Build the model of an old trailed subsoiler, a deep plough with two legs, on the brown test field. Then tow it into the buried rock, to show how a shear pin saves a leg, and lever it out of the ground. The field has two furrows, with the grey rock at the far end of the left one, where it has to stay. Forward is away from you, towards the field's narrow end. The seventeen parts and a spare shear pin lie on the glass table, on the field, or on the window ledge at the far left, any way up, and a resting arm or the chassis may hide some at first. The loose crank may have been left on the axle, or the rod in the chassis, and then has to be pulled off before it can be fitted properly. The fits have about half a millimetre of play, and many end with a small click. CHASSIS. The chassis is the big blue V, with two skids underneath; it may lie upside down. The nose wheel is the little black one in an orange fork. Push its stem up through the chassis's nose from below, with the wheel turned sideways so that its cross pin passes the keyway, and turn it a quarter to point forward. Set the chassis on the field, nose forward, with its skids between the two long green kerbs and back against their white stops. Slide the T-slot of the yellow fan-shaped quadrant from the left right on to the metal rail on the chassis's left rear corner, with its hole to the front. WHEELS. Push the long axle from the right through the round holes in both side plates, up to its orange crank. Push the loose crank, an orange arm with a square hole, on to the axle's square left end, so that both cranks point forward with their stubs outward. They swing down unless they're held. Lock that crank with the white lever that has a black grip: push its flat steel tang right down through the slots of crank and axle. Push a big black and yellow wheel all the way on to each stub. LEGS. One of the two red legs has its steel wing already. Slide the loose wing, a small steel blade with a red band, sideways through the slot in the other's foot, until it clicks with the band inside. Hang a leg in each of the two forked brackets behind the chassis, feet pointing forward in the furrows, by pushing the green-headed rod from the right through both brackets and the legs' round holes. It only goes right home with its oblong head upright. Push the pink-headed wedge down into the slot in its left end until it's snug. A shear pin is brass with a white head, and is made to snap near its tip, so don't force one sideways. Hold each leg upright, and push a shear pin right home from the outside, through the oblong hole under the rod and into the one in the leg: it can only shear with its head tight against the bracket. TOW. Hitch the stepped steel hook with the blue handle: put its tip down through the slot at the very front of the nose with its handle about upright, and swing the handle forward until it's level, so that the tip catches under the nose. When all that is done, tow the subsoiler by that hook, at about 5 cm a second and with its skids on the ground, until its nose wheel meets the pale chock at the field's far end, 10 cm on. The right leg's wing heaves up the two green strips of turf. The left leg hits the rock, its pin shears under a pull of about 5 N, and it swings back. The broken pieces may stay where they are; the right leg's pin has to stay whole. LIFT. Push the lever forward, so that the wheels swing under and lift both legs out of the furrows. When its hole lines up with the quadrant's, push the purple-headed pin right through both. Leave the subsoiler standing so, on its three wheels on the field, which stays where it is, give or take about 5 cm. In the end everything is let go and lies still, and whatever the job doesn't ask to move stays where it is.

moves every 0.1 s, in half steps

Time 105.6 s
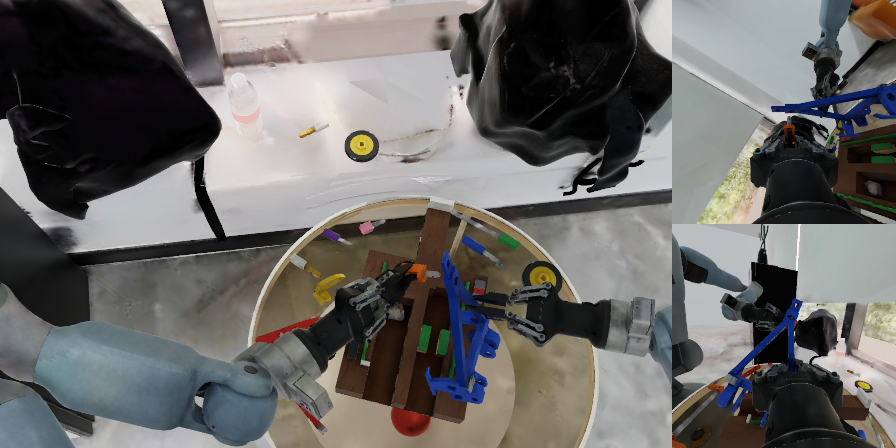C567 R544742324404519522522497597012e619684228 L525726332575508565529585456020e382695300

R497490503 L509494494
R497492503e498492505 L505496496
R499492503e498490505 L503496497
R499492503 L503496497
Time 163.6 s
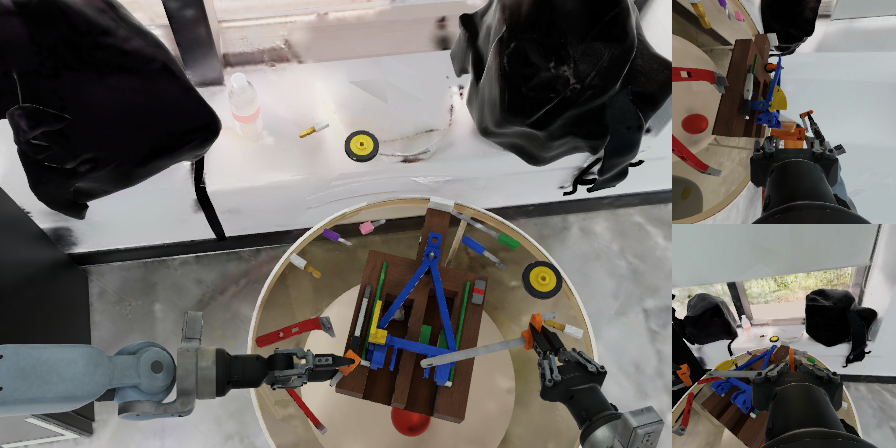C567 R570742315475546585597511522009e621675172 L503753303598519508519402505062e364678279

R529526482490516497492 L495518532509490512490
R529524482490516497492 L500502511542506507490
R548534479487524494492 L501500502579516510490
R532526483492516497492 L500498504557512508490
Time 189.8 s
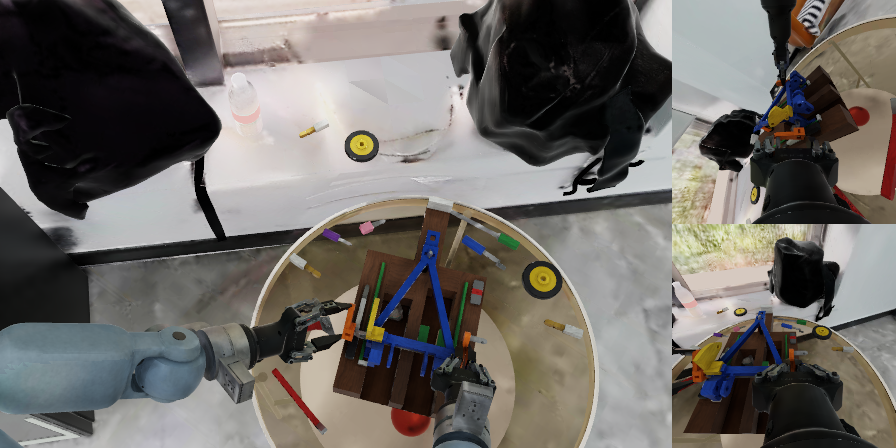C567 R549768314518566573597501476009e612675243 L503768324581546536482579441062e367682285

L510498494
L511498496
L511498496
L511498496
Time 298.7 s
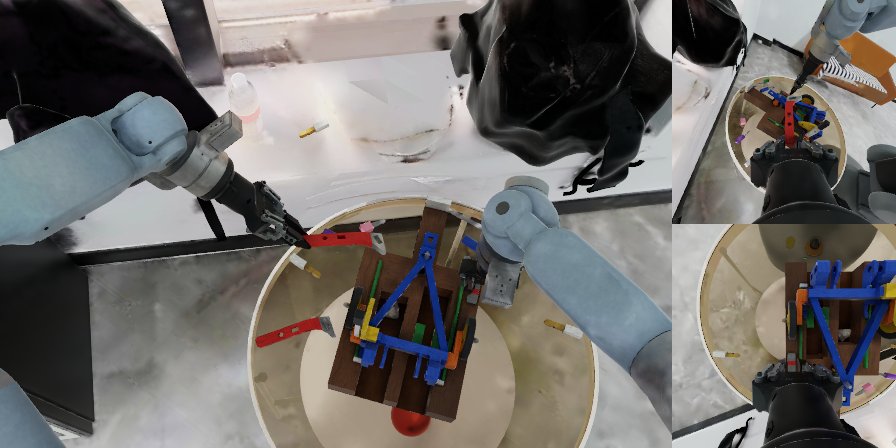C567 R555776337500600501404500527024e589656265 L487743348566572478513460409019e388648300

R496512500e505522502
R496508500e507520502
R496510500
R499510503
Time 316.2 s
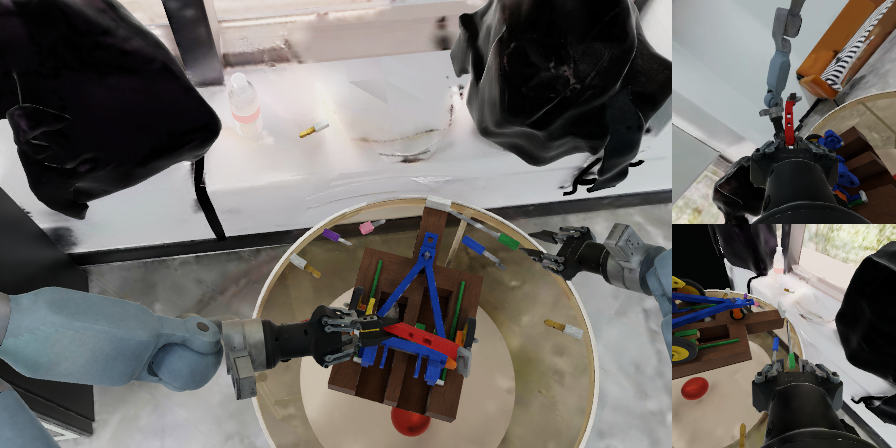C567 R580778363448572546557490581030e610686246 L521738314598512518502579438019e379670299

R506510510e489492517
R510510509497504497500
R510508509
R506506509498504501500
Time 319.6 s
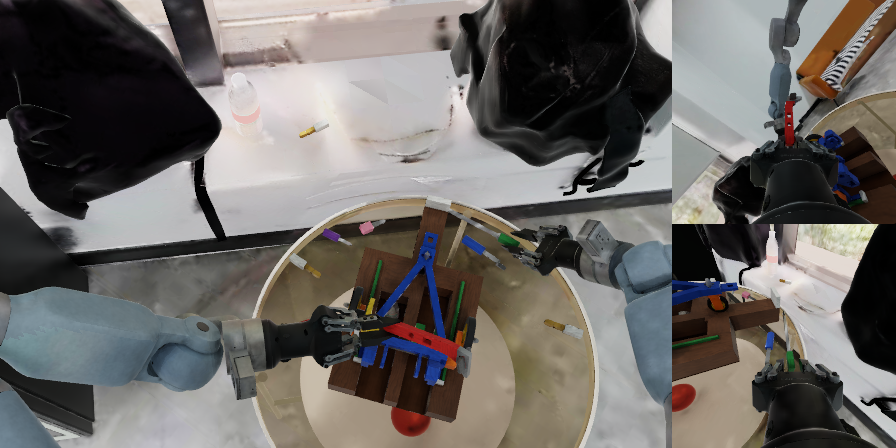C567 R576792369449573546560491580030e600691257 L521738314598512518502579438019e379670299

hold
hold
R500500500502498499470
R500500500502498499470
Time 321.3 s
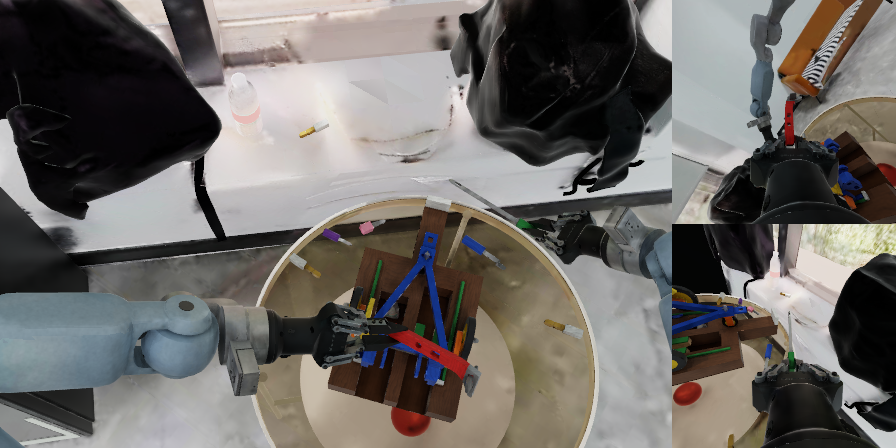C567 R581771368449571548556486581013e607679251 L522725307595529510481580443019e369665287

R517426478509492494490 L511472468510514515490e494496491
R513436478509492496490 L509490473506510515490
R511452461509490496490 L509496473506510515490
R508464443511490496490 L509504469507514517490
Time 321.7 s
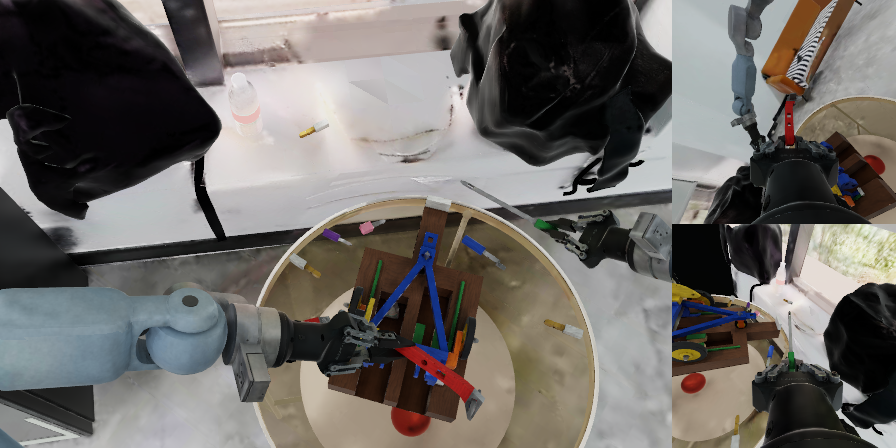C567 R584760362448570549551479583013e612670241 L524724301591541504467579449019e370662287

R504472438509490496490 L508504471506512515490
R498478434509490496490 L504500483533520507490
R498480434511490496490 L502498493560532500490
R499484432509490496490 L501500497560530500490
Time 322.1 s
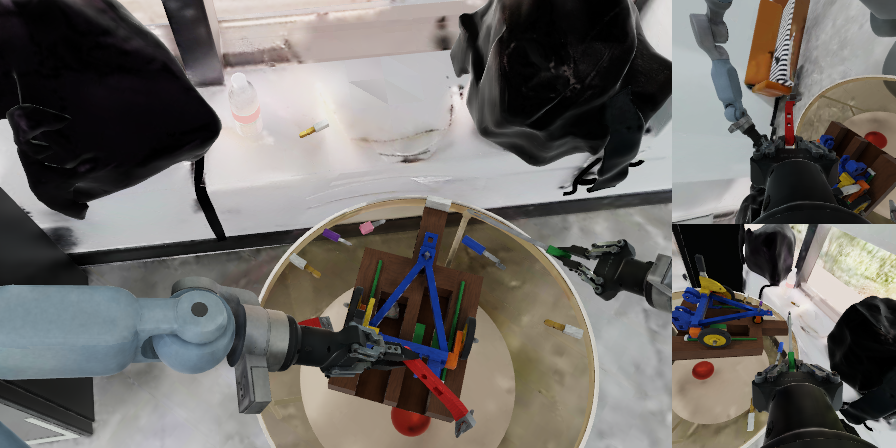C567 R586756348447568551544471585013e619666227 L524725298590544501457588482019e372659289

R495482433509490496490 L502500499560530500490
R497480432511490496490 L500498496564534499490e496514500
R500482434510492498490 L499500498559530498490e492518497
R497484432510492498490 L500498500559528498490
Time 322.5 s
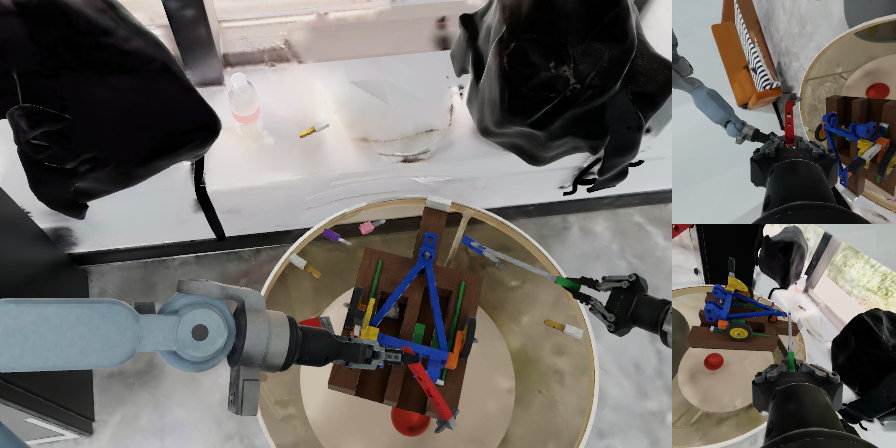C567 R587753334446566552538464585013e623665212 L524725298590544501459584534019e372660289

R496484431511490496490 L501498497562532499490
R498484434509490496490 L500498496559532498490
R494492436509492496490 L499500498560532500490
R493502432509492496490 L501502502564532499490
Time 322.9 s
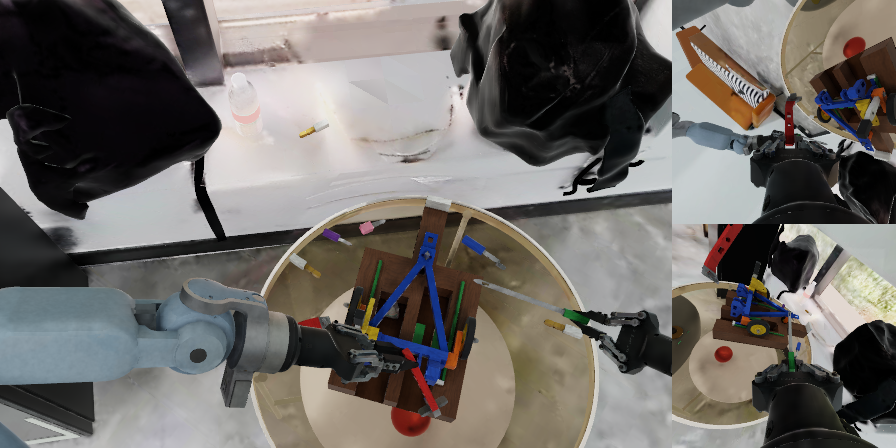C567 R588752320445565553531456584013e624666197 L524725297590543499474557578019e372660289

R491508433508492499490 L501500502561530498490e496512500
R489516440506494500490 L500500500560530500490e495516498
R487524440506496498490 L500498500562530499490
R485528439506496498490 L502498499559530498490
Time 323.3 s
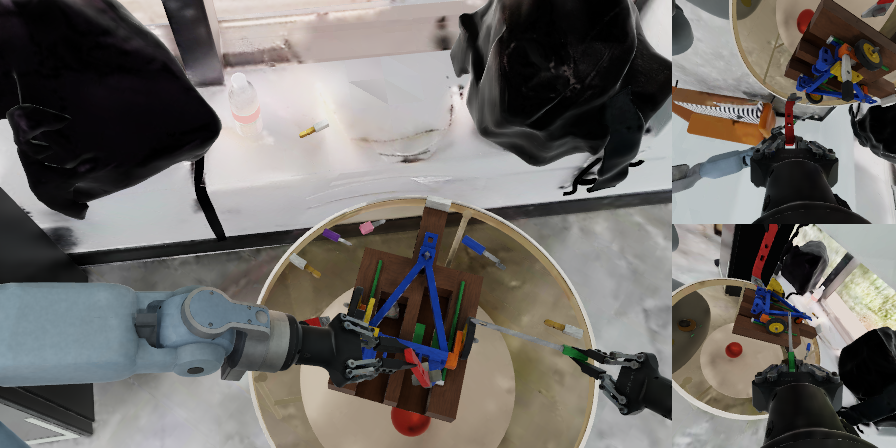C567 R587756307445563554527452583013e623669184 L524726298590543499495513599019e372660289

R485530439504496500490 L502504484532524505490
R484532437504496500490 L504508473510516513490
R486530441504496499490 L507508474507514517490
R468528450504496499490 L509516469507516519490
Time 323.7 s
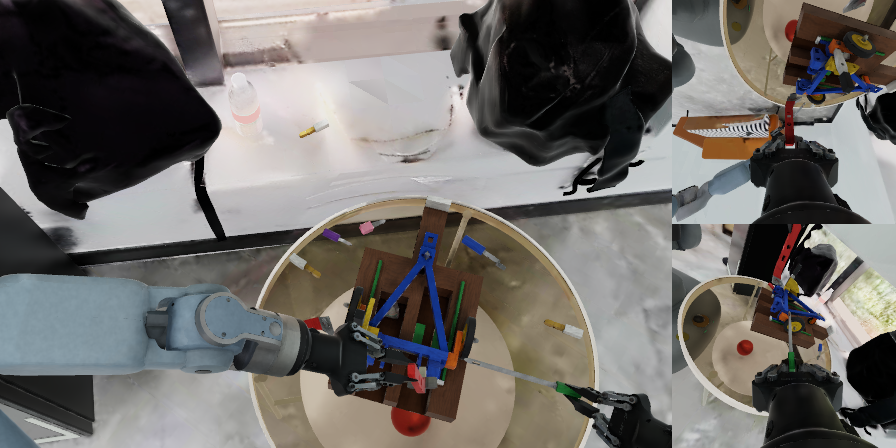C567 R584763295444562555524449583013e622673174 L525728292585553492507503600019e376655293

R450526459504496500490 L510524464505518519490
R455518468 L506518476505512513490
R479508485 L506534483504510511490
R494500500 L506556476503514514490
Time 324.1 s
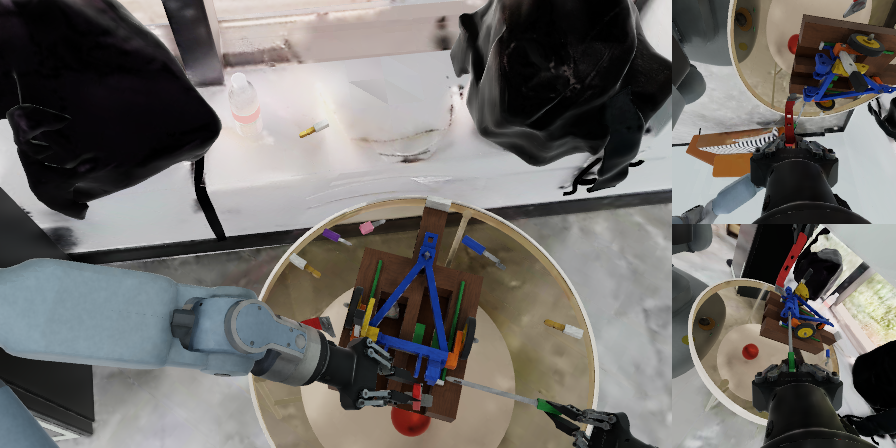C567 R578766291443561555523448582013e621674170 L526735286577562486517501599019e385649299

R498498501 L504558477503514514490e550498541
L504560483503510512490e545510538
L505562485502508510490
L503560486501508508490
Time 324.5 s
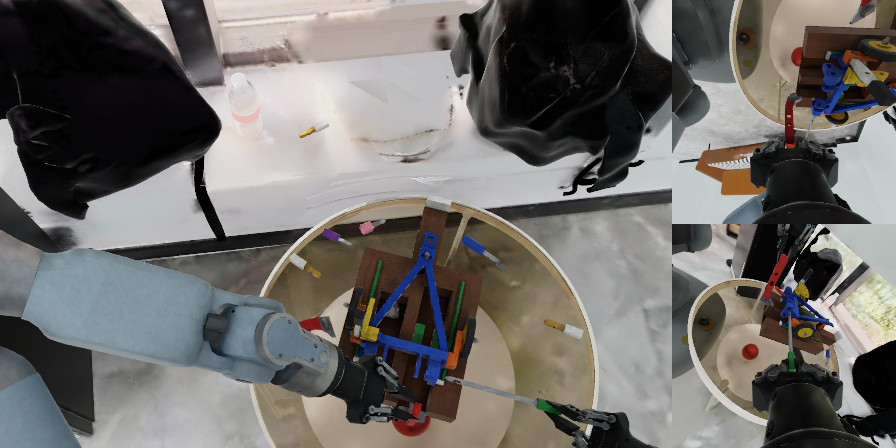C567 R578766290443561555523448582013e621674170 L527747283571568481525501597019e395650307

L502536493
L501532497
L503532501
L498534501499502503490
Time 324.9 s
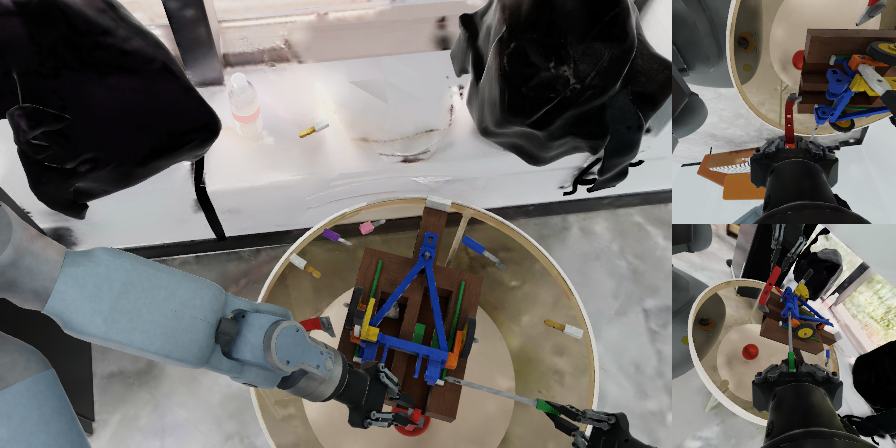C567 R578766290443561555523448582013e621674170 L527754282570569481526501597019e400652310

L499526503
L501520502
L500518500
L500516500
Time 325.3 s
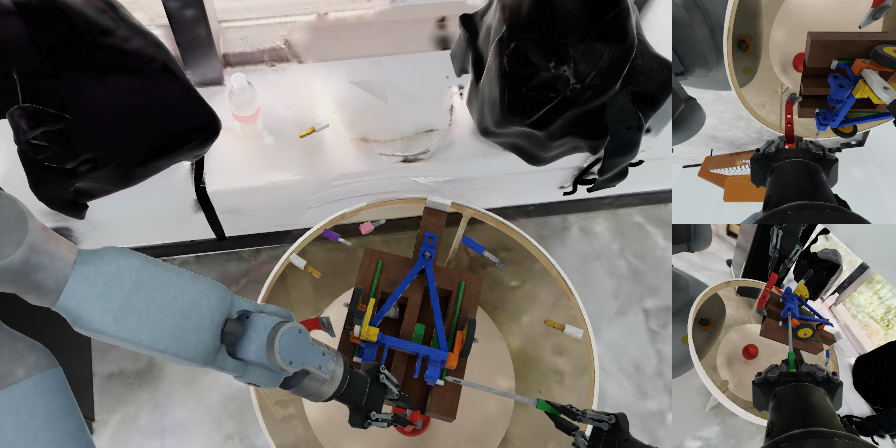C567 R578766290443561555523448582013e621674170 L527757282569569480527501596019e402653312

L501514502
L501514502501500502490
L501514502
L500510500
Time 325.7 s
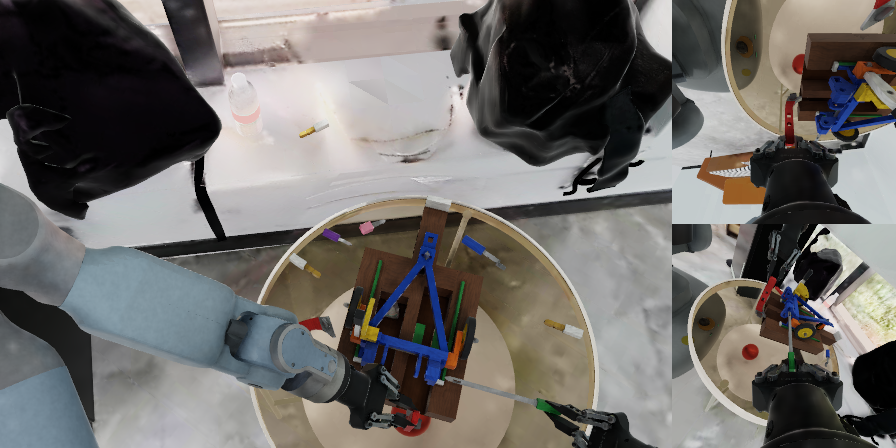C567 R578766290443561555523448582013e621674170 L527760282569570480527501596019e403654313

L500506500
hold
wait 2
R500500500502498499490
hold
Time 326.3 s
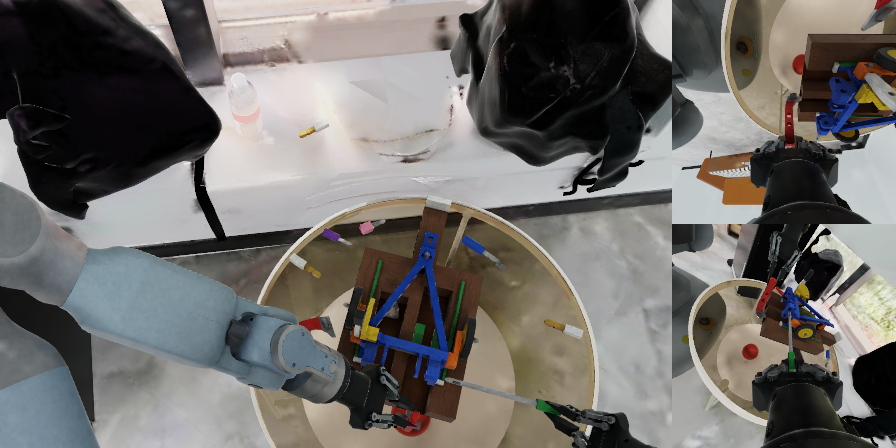C567 R577766290443561554522447582013e621674170 L527760282569570480527501596019e404654313

R495500504
R491500504
R488502503
R488502503
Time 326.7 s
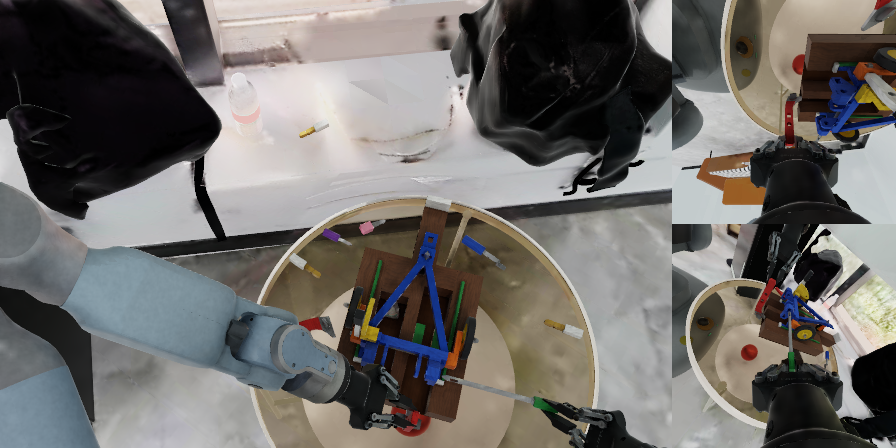C567 R576766291443561555522447582013e621674171 L527760282569570480527501596019e404654313

R490502502
R490502502
R490502502
R489502500
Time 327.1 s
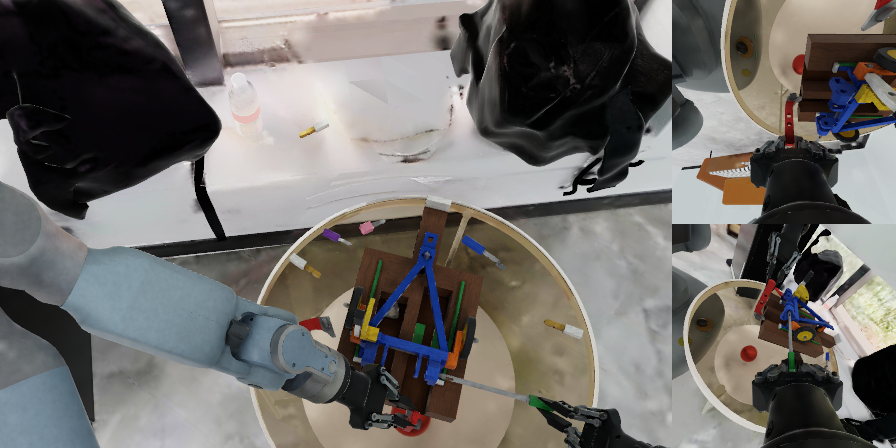C567 R575766292443561555522447582013e621674172 L527760282569570480527501596019e404654313

R489502500
R488502503
R488502503
R487502501
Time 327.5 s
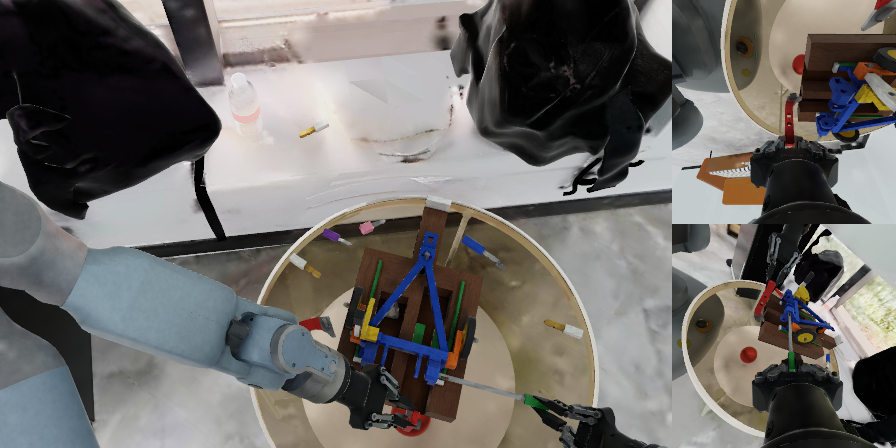C567 R573766292443561555522447582013e621674172 L527760282569570480527501596019e404654313

R487500501
R490500502
R494500500
hold
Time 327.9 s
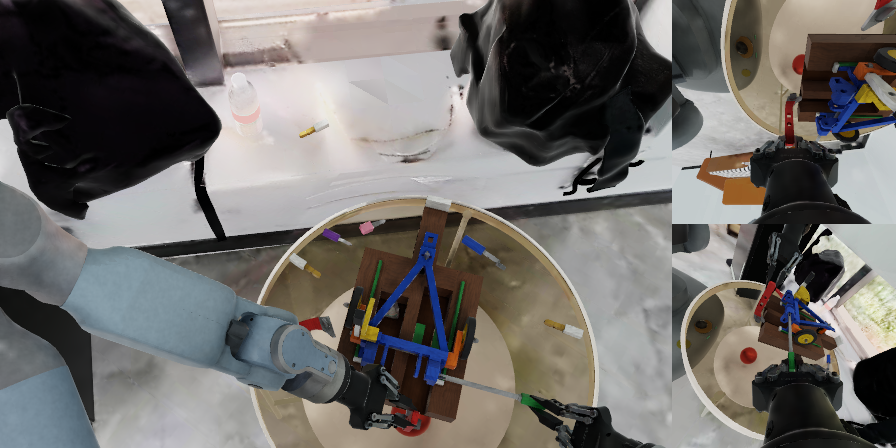C567 R572766292443561555522447582013e621673173 L527760282569570480527501596019e404654313

hold
hold
hold
R496500501
R494500502
R496500500
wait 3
L498498501500502500490
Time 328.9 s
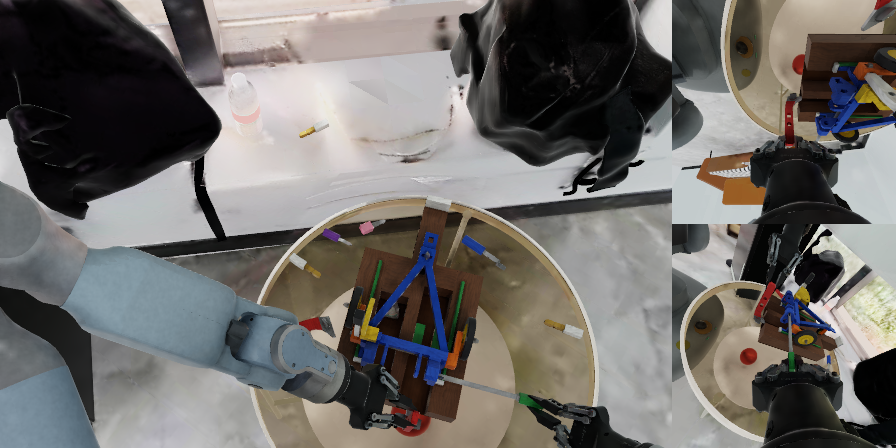C567 R571766293443561555522447582013e621673173 L527760282569570480527501596019e404654313

hold
L501498508
L503498514
L503498514
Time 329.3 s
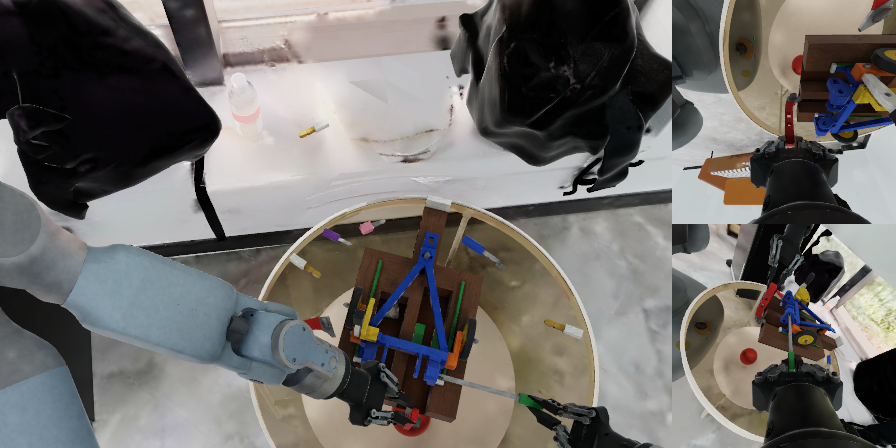C567 R571766292443561555522447582013e621673173 L527761284568570480527501596019e404654313

L504498511
L503498507
L504498509
L504498509
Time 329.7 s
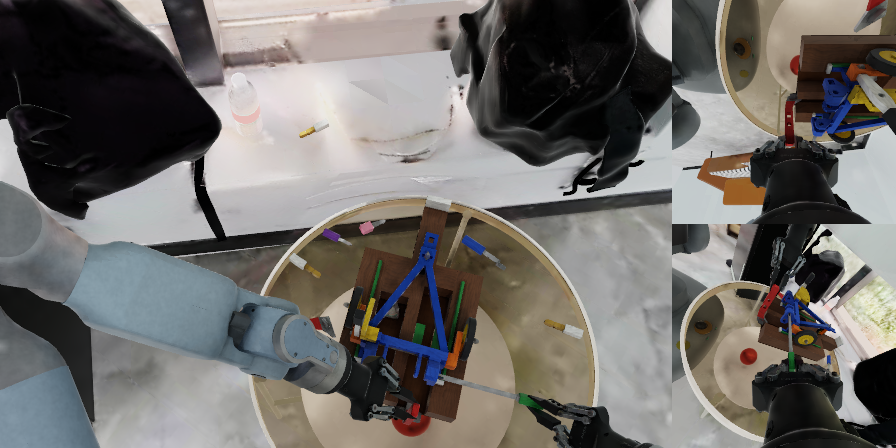C567 R571766292443561555522447582013e621673173 L527761285568570480527501596019e404654313

L504496509
L504496509
L505498513
L507498517
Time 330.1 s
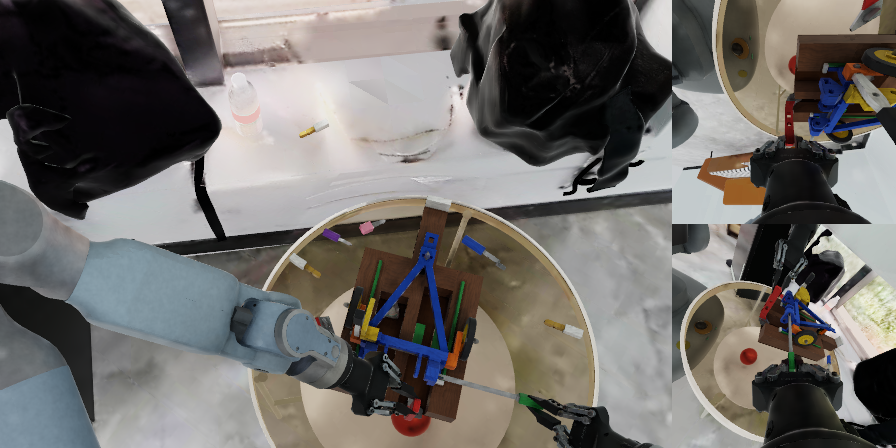C567 R571766292443561555522447582013e621673173 L528761287568570479528501596019e404654313

L506498515
L504498511
L505498513
L504498511
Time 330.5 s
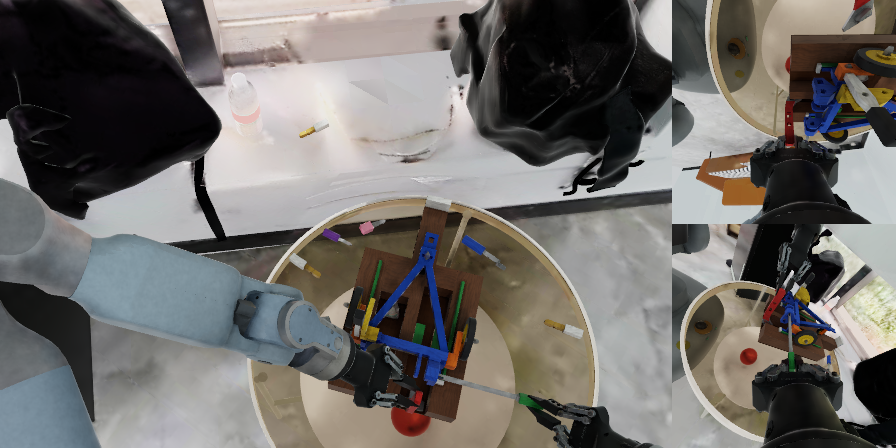C567 R571766292443561555522447582013e621673173 L529761290568570480528501596019e405654314

L505498513
L505498513
L505498513
L504498511
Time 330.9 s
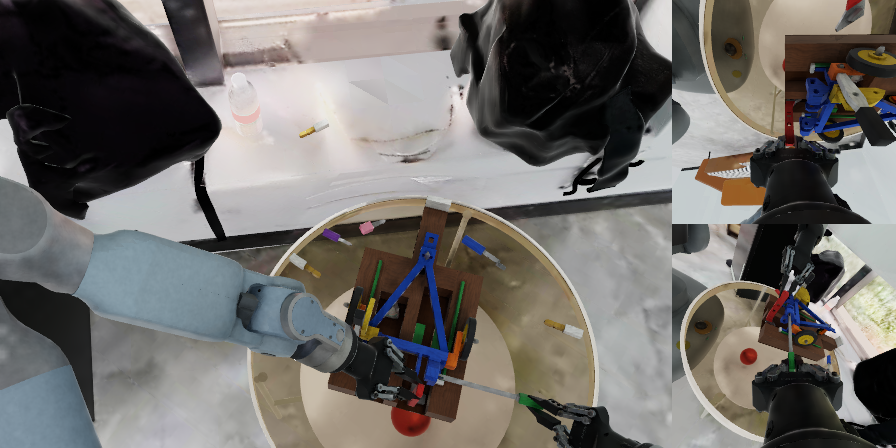C567 R571766292443561555522447582013e621673173 L529761293568570480528501596019e405653314

L504498511
L504498511
L504498511
L505498513
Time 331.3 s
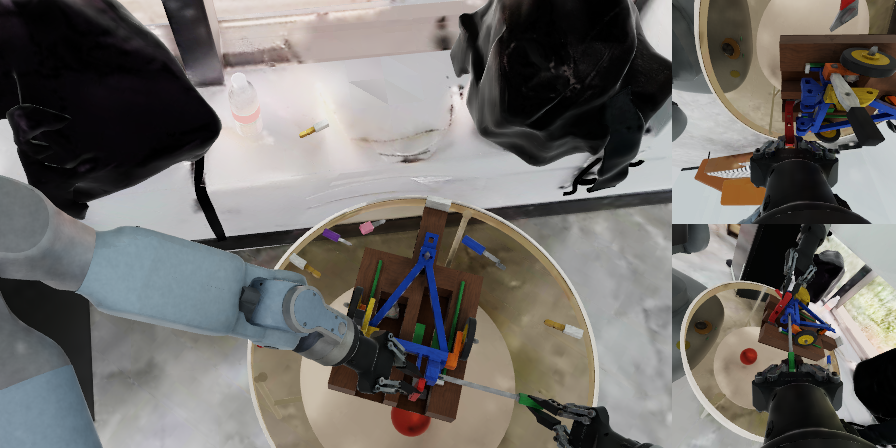C567 R571766292443561555522447582013e621673173 L530761295568570480528501596019e406653314

L504498509
L503498503
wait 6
L500498500
L498498501502502499490
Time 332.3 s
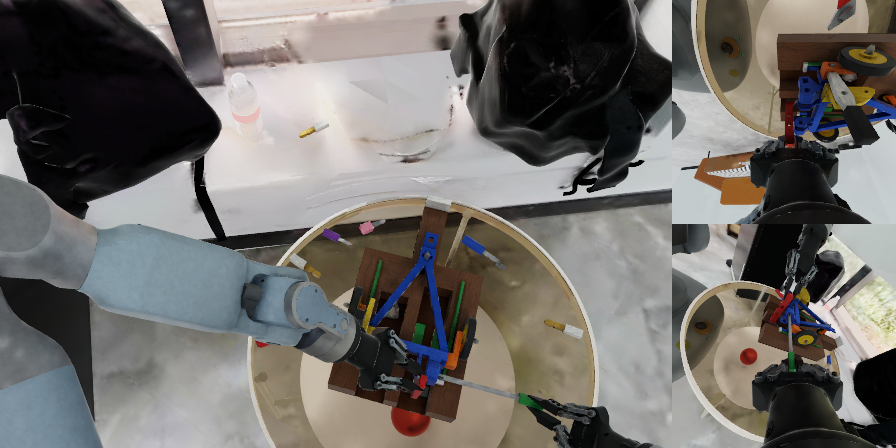C567 R571766292443561555522447582013e621673173 L531760295568570480528501596019e406653314

L500498504
L501498508
L502500510
L502500510
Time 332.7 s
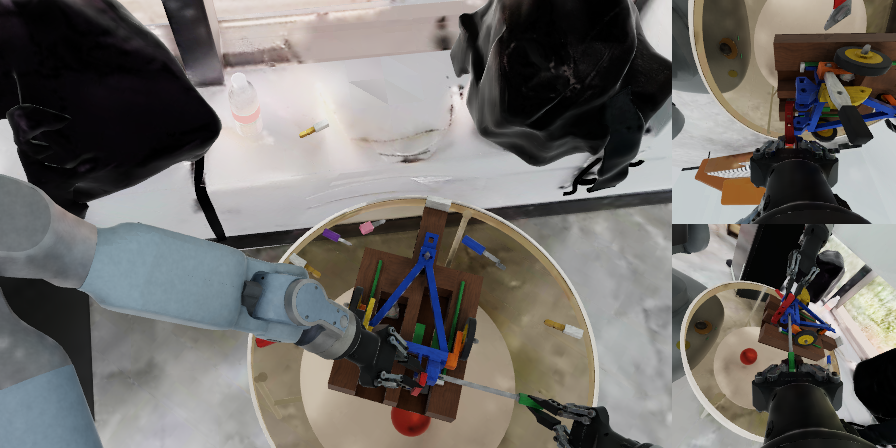C567 R571766292443561555522447582013e621673173 L531760297568570480528501596019e406653314

L504500509
L504498509
L504498509
L502500510
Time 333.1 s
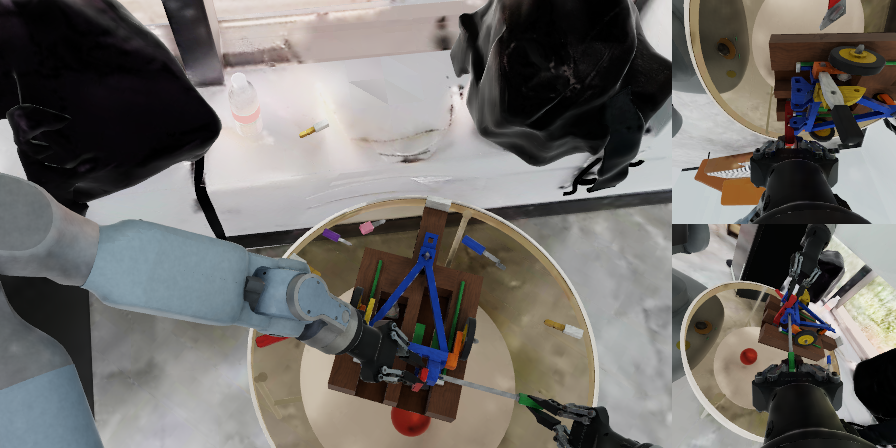C567 R571766292443561555522447582013e621673173 L531760298568570480528500596019e407653314

L503500512
L503500512
L504500511
L504500511
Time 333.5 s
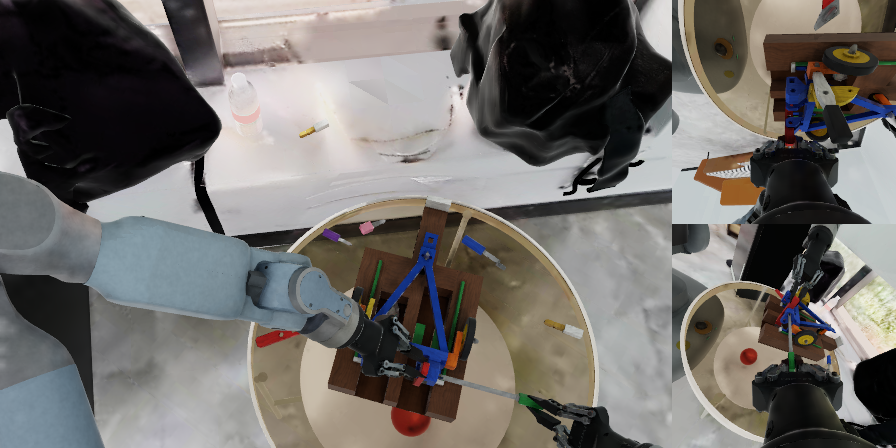C567 R571766292443561555522447582013e621673173 L532760301568570480528500596019e407653314

L503500507
hold
hold
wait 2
R496500501498500501506 L499498498500500500506
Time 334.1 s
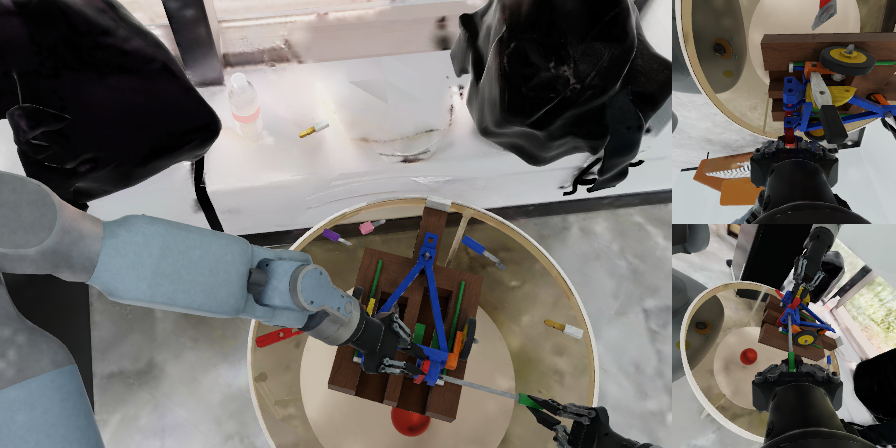C567 R571766292443561555522447582013e621673173 L532760301568570480528500596019e408653315

R494500502496502501500
R493500503
R491500504
R491500504
